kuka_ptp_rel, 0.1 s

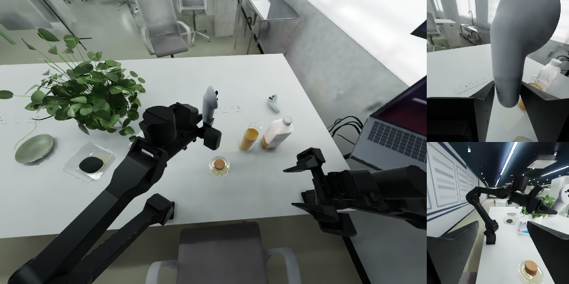R joints 72 13 21 -2 -14 1, 31 -76 293, 6 99 10, 100 -6 0, 70. L joints -32 49 42 -10 7 -3, 266 119 268, 74 -61 -30, -61 -79 9, 30. Camera -1 114 603, 46 -3 -88, -7 -100 0

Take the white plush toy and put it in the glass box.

L: PTP_REL {A1 6.03, A2 0.88, A3 3.33, A4 -5.37, A5 -0.46, A6 -0.16}
L: GRIP(0.0)
